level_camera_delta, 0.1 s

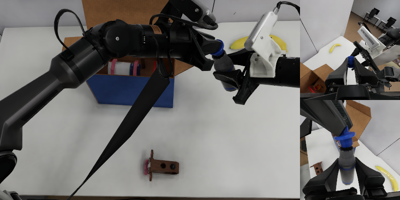R 136 571 323, -72 56 41, 50 0 87, 40. L 99 496 337, 83 48 27, 46 -33 -83, 15. Camera 851, -5 92 40, 100 5 0

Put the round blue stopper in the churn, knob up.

R500500500500500500489 L502506498500500500494
